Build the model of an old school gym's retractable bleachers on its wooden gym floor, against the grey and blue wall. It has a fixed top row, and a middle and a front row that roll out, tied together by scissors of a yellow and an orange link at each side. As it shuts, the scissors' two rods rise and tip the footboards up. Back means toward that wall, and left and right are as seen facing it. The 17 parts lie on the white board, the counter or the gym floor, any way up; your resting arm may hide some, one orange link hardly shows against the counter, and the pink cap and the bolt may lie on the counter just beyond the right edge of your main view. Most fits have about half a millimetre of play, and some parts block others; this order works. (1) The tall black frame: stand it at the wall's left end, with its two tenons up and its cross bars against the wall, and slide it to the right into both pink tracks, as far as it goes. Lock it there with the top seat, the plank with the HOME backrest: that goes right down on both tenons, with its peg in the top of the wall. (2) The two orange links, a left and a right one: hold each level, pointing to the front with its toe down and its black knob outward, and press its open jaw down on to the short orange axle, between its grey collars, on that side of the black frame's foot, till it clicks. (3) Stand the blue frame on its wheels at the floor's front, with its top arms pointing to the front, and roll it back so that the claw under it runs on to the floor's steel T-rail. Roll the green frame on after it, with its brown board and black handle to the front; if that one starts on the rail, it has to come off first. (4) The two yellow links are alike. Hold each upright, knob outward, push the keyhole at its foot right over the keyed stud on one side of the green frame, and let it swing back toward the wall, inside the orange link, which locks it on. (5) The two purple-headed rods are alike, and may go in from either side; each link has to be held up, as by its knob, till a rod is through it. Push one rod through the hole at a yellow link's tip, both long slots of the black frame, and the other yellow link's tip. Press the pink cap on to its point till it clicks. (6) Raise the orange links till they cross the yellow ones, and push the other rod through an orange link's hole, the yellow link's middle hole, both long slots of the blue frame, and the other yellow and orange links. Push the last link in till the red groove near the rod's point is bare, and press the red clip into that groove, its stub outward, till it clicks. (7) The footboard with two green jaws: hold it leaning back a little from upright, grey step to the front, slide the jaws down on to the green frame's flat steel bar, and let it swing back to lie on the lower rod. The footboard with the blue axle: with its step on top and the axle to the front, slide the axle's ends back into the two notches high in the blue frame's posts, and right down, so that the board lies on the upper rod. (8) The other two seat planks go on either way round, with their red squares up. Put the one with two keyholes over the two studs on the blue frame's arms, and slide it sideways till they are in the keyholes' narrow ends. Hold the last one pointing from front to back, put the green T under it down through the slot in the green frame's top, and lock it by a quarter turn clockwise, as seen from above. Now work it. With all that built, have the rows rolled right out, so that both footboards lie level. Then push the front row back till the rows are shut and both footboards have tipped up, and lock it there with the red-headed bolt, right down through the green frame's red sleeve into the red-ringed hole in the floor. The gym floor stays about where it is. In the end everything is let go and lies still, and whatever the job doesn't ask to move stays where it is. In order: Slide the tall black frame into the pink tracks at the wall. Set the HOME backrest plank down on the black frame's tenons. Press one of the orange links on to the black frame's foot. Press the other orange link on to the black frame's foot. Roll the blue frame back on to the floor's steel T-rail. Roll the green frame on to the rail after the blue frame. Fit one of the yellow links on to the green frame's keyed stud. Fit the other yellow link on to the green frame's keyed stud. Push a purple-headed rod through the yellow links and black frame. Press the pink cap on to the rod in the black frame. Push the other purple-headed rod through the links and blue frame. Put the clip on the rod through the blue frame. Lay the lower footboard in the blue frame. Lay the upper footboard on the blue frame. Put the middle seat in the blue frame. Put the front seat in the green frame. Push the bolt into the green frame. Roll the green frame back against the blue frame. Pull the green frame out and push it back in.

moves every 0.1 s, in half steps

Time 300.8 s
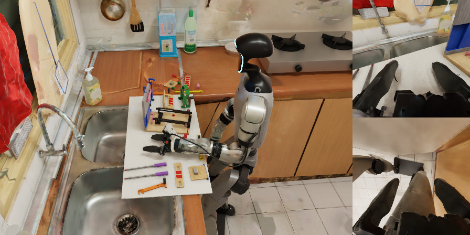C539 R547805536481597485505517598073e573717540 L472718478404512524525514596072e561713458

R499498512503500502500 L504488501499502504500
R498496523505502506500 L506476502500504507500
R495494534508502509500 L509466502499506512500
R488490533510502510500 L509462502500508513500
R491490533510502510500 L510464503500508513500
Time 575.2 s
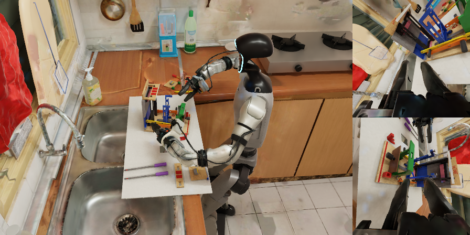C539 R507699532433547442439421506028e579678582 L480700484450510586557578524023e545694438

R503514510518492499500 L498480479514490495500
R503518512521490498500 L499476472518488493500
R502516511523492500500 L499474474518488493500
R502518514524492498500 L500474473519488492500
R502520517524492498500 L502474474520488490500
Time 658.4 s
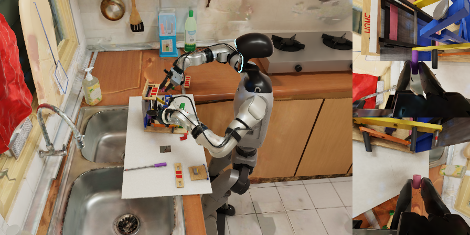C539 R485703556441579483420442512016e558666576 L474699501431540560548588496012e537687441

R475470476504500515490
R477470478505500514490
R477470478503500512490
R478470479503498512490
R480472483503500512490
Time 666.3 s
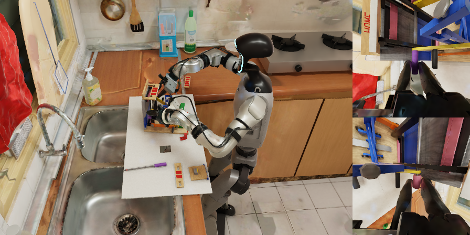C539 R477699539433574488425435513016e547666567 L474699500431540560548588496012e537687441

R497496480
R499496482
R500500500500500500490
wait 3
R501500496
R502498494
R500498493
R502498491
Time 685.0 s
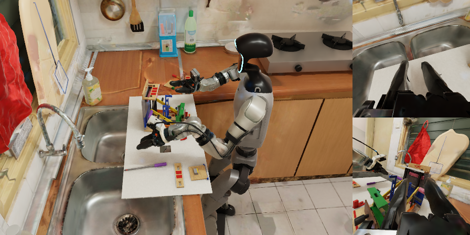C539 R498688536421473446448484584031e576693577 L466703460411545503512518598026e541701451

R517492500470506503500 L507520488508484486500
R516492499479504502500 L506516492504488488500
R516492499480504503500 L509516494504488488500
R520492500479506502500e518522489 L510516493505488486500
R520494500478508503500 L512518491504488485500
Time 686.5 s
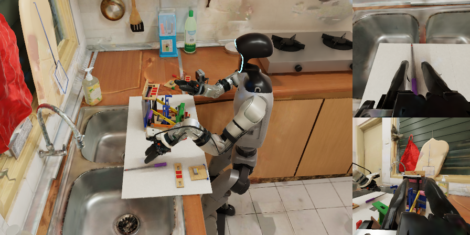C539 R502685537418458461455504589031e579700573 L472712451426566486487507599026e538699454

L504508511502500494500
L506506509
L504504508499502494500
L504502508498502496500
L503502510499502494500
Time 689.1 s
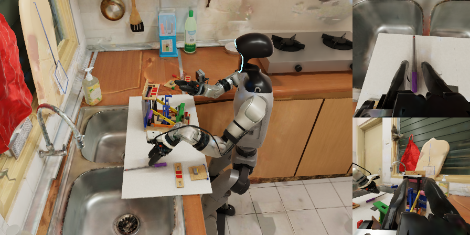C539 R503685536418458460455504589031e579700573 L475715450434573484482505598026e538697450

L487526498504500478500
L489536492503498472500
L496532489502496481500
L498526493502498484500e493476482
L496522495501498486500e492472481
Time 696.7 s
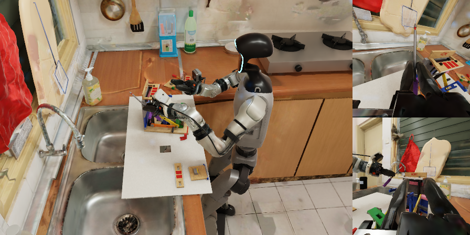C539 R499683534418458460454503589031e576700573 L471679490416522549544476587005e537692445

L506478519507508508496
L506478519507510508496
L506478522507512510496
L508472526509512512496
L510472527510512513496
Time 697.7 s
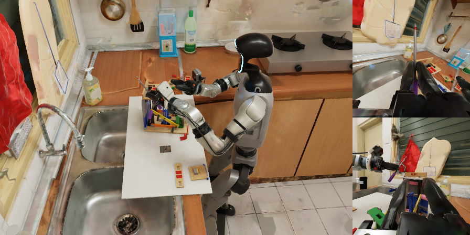C539 R499683534418458460454503589031e576700573 L474670500423504564561475575005e536693448

L510474523510512510496
L513474522510512510496
L515474524509514512496
L515474526509514512496
L515474526510514513496
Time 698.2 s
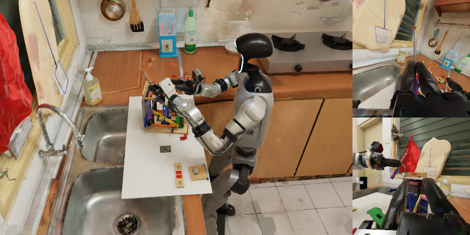C539 R499683534418458460454503589031e576700573 L477665505430494571570475567005e536694449

L513478520508512509496
L511480518509512512496
L514480521509514512496
L515476524510514513496
L515478524512514511496
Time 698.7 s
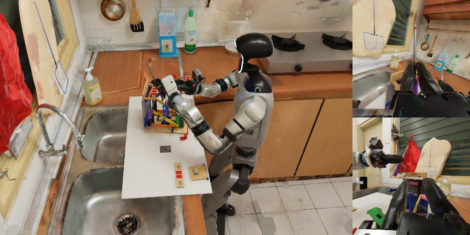C539 R499683534418458460454503589031e576700573 L480661510439484577578477558005e535694451

L516478525513516512496
L518478523512516514496
L519478524512516514496
L516482522510514513496
L518484523512516514496
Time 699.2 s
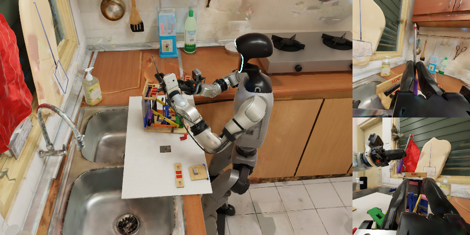C539 R499683534418458460454503589031e576700573 L484657515450472582587481546005e535696454

L518486526512518514496
L520484527514518515496
L513488520509512512496
L513494520509512512496
L515498524509514512496
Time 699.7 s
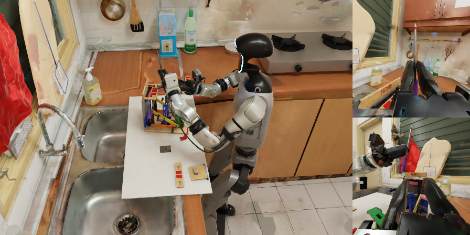C539 R498683534418458460454503589031e576700573 L487656520462462584593486535005e535697457

L515500526509516512496
L515500524508514513496
L511498518507510510496
L510500517504508508496
L510502517502508507496
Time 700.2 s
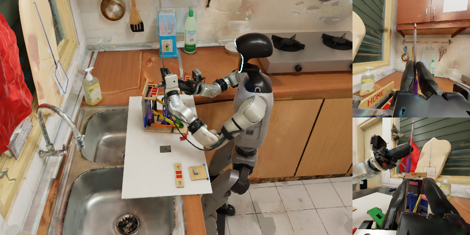C539 R498683534418458460454503589031e576700573 L489657524472456585596491527005e535698461

L510504517502508507496
L509504514504508505496
L508504513502506504496
L508502513502506504496
L509500514502506504496
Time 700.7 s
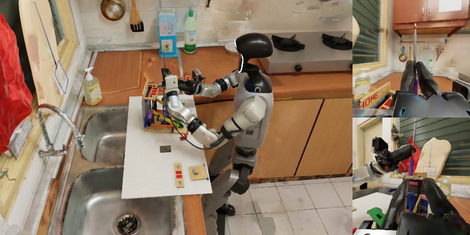C539 R498683534418458460454503589031e576700573 L490659526477455586597493523005e535698462

L509500512502506504496
L509500512502504504496
L507500510502504504496
L507500510502504504496
L507500508
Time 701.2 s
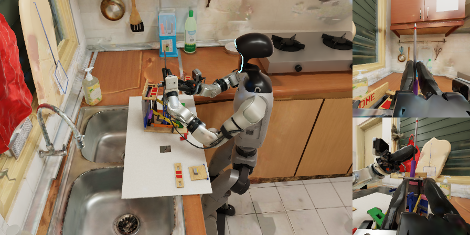C539 R498683534418458460454503589031e576700573 L491660528479454586598495521005e535698464

L508498509500504503496
L508498509
L507498510503506502496
L506498509503506502496
L506498509
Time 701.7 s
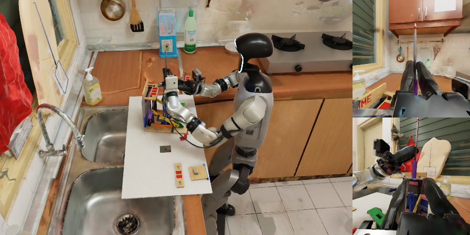C539 R498683534418458460454503589031e576700573 L491660529482453587598496519005e535698465

L507498508
L508498509502504504496
L508498509
L507498508
L507496508
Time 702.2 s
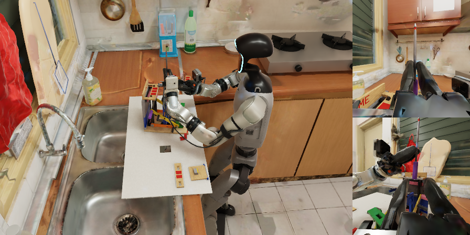C539 R498683534418458460454503589031e576700573 L492661529483453587598498518005e535698465

L507496508
L505496506
L506496505
L505496504
L505494504
L505496504
L503498502
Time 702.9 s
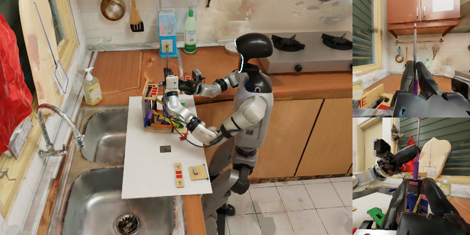C539 R498683534418458460454503589031e575700573 L492661530484453587598498517005e535698466

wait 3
R494496498
R488494496
R484494495
R484496495
R484498495498502499500
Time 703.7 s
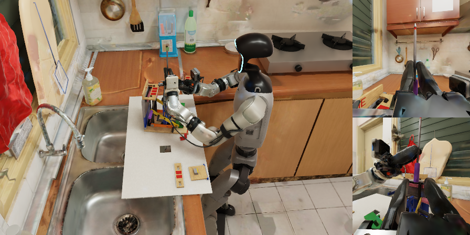C539 R496681533419457460454503589031e573700572 L492661530484452586598498517005e535698466

R485498496
R488500499
R491498498
R490498497
R490498497
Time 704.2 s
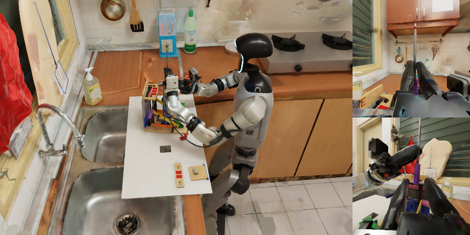C539 R494680532419457460455503589031e571700571 L492661530484452586598498517005e535698466

R490498497
R491500498
R491498498
R493500500
R493498500
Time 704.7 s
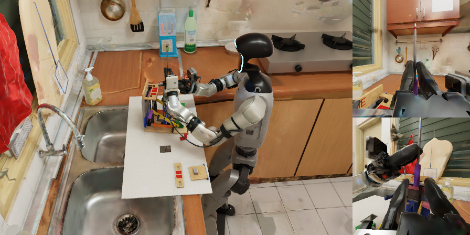C539 R493680531419457460455503589031e570700571 L492661530484452586598498517005e535698466

R493498500
R493498500
R494498498
R494498498
R494498498
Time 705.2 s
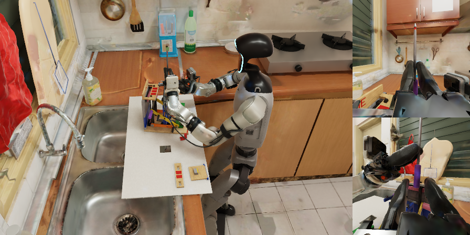C539 R492679531419457460455503589031e569700570 L492661530484452586598498517005e535698466

R493498500
R493498500
R493498500
R494500498
R496500499
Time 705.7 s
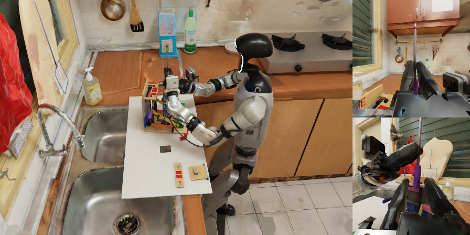C539 R491679531419458460455504589031e568700570 L492661530484452586598498517005e535698466

hold
hold
hold
R499500502498500499469
R499500502498500499469
R500500500500500500483
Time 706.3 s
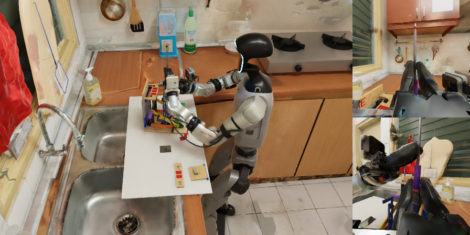C539 R490679531418458460455504589014e568700570 L492661530484452586598498517005e535698466

R500500500500500500487
R500500500500500500487
R500500500500500500487
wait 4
L500500500500502500523
L500500500500502500523
L500502500500500500516
hold
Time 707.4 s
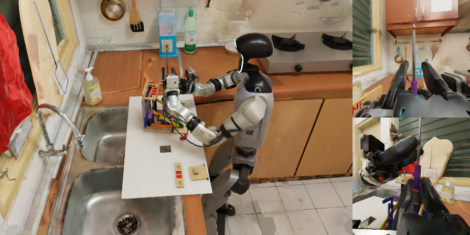C539 R490679531418458460455504589014e568700570 L493660530485452587599499516027e535698466

hold
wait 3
L501508486
L504514475
L504514471
L504502478
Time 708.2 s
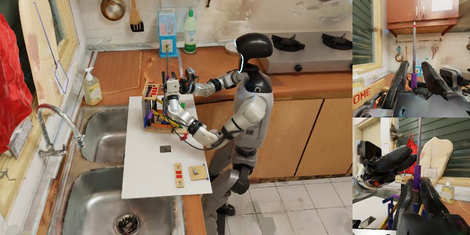C539 R490679531418458460455504589014e568700570 L493663527484453587599498517027e536700463

L502500481
L502502481
L500506480
L502504481
L502504481
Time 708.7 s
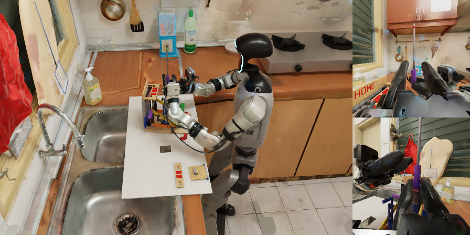C539 R490679531418458460455504589014e568700570 L493665524484453587599498517027e538701461

L500504480
L500502483
L500498490
L500496493
L499496494
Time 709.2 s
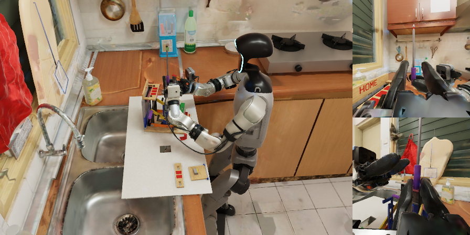C539 R490679531418458460455504589014e568700570 L494666522485453587599498517027e538702460

L499498494
L498498496
hold
hold
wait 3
R502506504504500498490 L502508491497496498500
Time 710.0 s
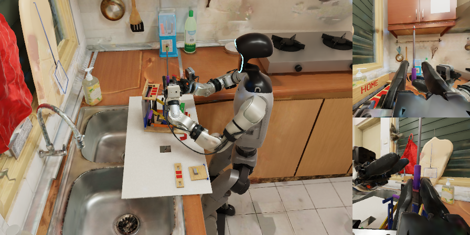C539 R490679531418458460455504589014e568700570 L494665521484453587599498517027e539702459

R504512508510500497490 L502516481495492496500
R504516511512500497490 L502522477494490495500
R506518509514500498490 L502520477495490496500
R506520509514500498490 L502520477494490498500
R506520512515502496490 L502520477495490496500
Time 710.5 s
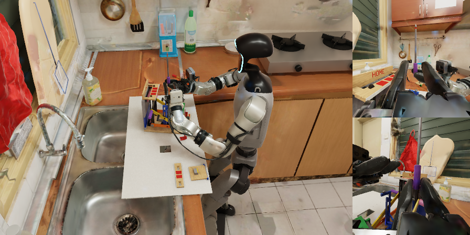C539 R491682533417462458456498590014e570698572 L495670516477457587597496523027e543704455

R504518511512502497490 L503518480494492498500
R504518508512500497490 L502520481492492497500
R504518505512498497490 L497522480492492497500
R503520510515500496490 L496526479494490495500
R503520512515500496490 L496528479492490497500
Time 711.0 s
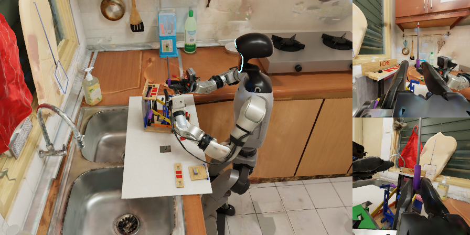C539 R492684535417467455455491589014e571697574 L495675512471462588596494529027e547705450

R503520512515500496490 L496528479491492496500
R503520512514500495490 L497526478491492496500
R503520512512502497490 L497526478491492496500
R503518510510502497490 L498522483492492497500
R503518510512500497490 L496524482491492498500
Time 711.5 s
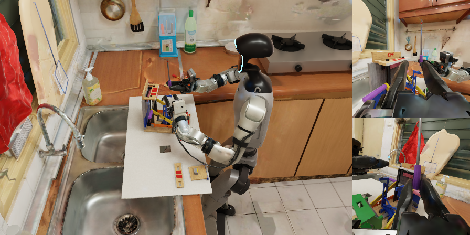C539 R493687537416472453455484588014e573695575 L495680508466468588594493534027e550705447

R502516511512500497490 L494526481490492500500
R502518514515500496490 L492528477490492500500
R502518514514500498490 L492528477490492500500
R501518516515500496490 L494532475490492500500
R501518516512500497490 L494532475490492500500
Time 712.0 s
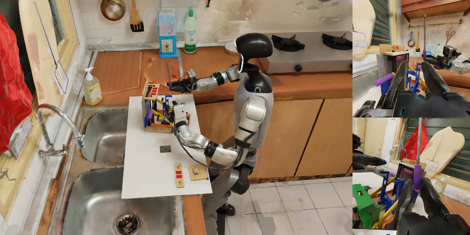C539 R493690539417478449454477586014e574694576 L494686503461474588592495539027e553705444

R502518517514500495490 L492530474490490500500
R502516514512502497490 L492526477490492500500
R502516514512502497490 L493526480489492502500
R501518516512500497490 L493530480487492500500
R502520521515500496490 L494534478486492502500
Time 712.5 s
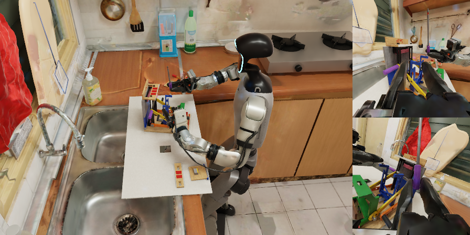C539 R493692541417483447453471583014e575692577 L493691499457480588590498544027e555705442

R502518521518500496490 L495534476486492502500
R503516520518500496490 L494534475486492502500
R502518521515500496490 L494534475486492502500
R500514517512502497490 L494528481489494502500
R500512520514502498490 L493530482487494500500
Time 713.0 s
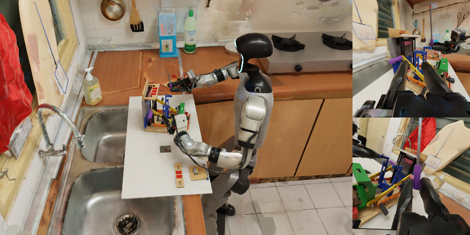C539 R494695544417490445452463580014e575690578 L492697496454487588588504547027e557705441

R502514521515500496490 L493532482484494501500
R502516524518500496490 L492538481483492500500
R501512526517500498490 L493540482483492500500
R501512526517500498490 L493540482483492500500
R500512523517502498490 L495536484484494498500
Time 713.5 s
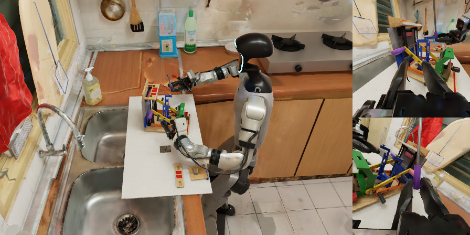C539 R494697548417498444450456575014e576688579 L491703493451497587587510549027e558704440

R501510526517502498490 L492536484484492498500
R501510526517500498490 L492540484485492496500
R501512528518500496490 L489542484484492495500
R501510528518500496490 L489542484484490495500
R501510528518502496490 L489542484482490497500
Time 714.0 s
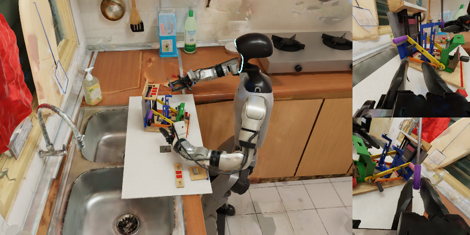C539 R495699552418506443448448568014e576686580 L489710491447506584584513552027e558704439

R501510526514502498490 L491534486485492496500
R503512530518500496490 L494524488490496497500
R504512535524500495490 L496514492494496498500
R506514539526500495490 L498510493
R505512536524502495490 L499506494
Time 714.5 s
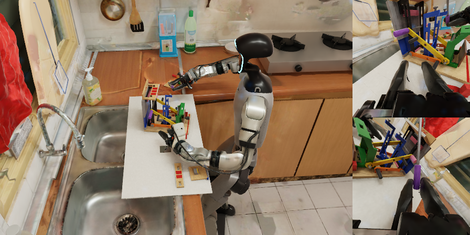C539 R496702557419517443446441560014e577684581 L488712489445511583583515553027e558704439

R505514536522502494490 L501506496
R504514538523500492490 L501506496
R506514542525500494490 L500506497
R506512539522502494490 L500504497
R507514538522502494490
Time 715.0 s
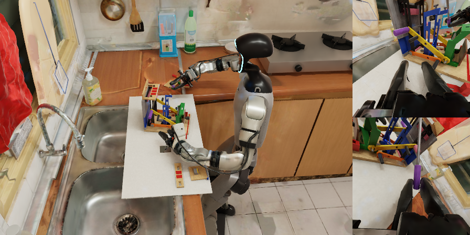C539 R497704562421529446443434549014e577681581 L489713489445511582583515554027e558704439

R507516538523502492490
R507518540526500492490
R507514538523502492490
R505516536523502492490
R507518538524502491490
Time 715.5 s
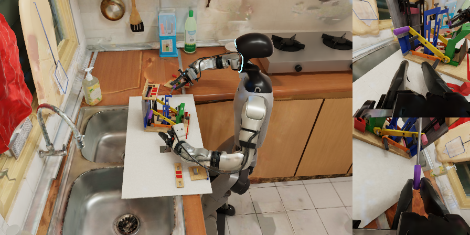C539 R498707567424541450438430536014e577680582 L489713489444512582583515554027e558704439

R507522540526502489490
R508518536522502491490
R506518532520502493490
R506518532522502491490
R503520532522502491490
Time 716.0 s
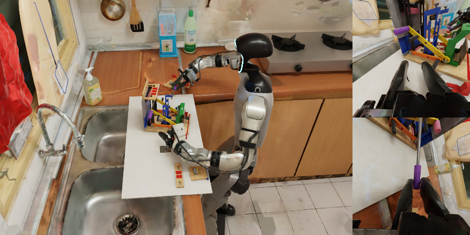C539 R499711571427551455434429525014e576679582 L489713489444512582583515554027e558704439

R503520532520504490490
R503516530515504494490
R502516521512504494490
R499516522512502494490
R498514519514502495490
